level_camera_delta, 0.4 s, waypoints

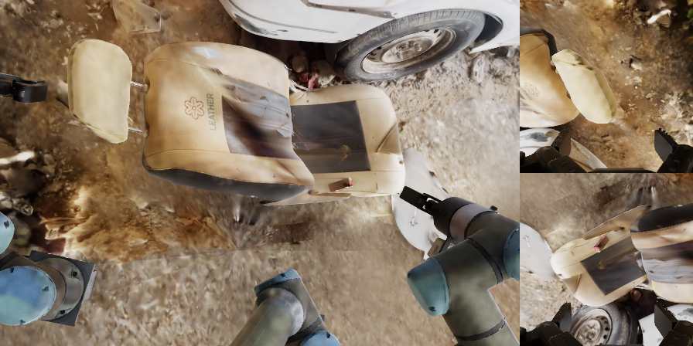R 513 729 126, 10 91 41, -94 -5 34, 87. L -297 681 306, 9 87 48, -98 -2 22, 88. Camera 1481, 20 95 22, 98 -20 0

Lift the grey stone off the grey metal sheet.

R614608500490525518500
